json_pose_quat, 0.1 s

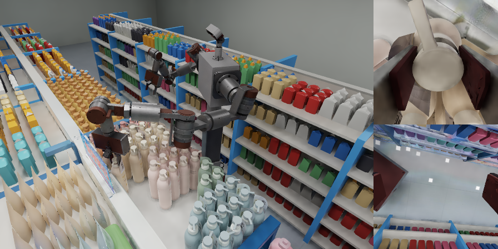R 405 -427 99, 29 3 -96, 60 -79 16, 84. L 644 495 212, -1 1 -100, 82 -57 -1, 33. Base. Camera 504 1305 932, -19 -80 -56, -97 23 0
{"right": {"position": [0.405, -0.427, 0.099], "rotation": [0.035, 0.934, 0.324, 0.143], "gripper": 0.084}, "left": {"position": [0.644, 0.495, 0.212], "rotation": [0.005, -0.885, -0.466, 0.002], "gripper": 0.033}, "base": [0.000, 0.000, 0.000]}

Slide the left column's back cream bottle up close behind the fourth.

{"right": {"rotation": [0.035, 0.935, 0.324, 0.143]}, "left": {"position": [0.644, 0.496, 0.221], "rotation": [0.007, -0.884, -0.467, 0.001], "gripper": 0.022}}
